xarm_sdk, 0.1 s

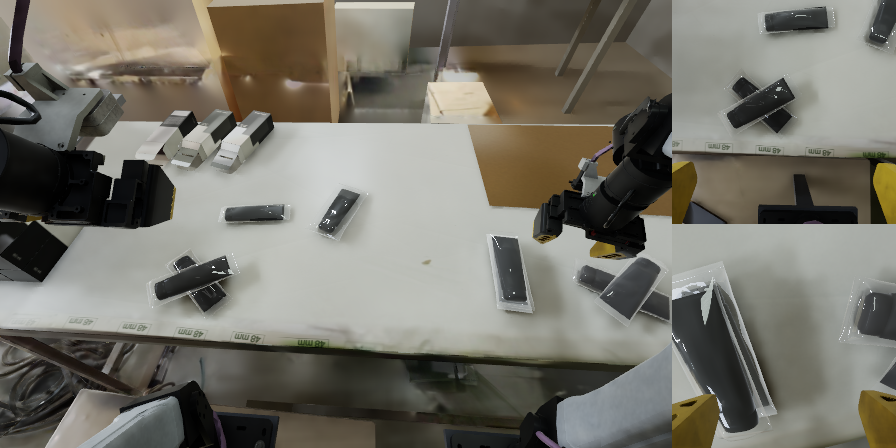R 306 -346 108, 9 -2 -100, -32 -95 -1, 72. L 191 273 314, 49 2 -87, 0 -100 -2, 94. Camera -22 3 551, 63 8 -77, 7 -100 -5
right.set_servo_cartesian([305.8, -345.9, 107.6, -179.2, -5.4, -18.6])
right.set_gripper_position(644)
left.set_servo_cartesian([191.1, 272.8, 314.4, -178.7, -29.6, -0.4])
left.set_gripper_position(850)

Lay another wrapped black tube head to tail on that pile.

right.set_servo_cartesian([285.6, -413.1, 112.0, -176.1, -0.1, -36.7])
right.set_gripper_position(649)
left.set_servo_cartesian([191.0, 272.8, 314.4, -178.7, -29.6, -0.4])
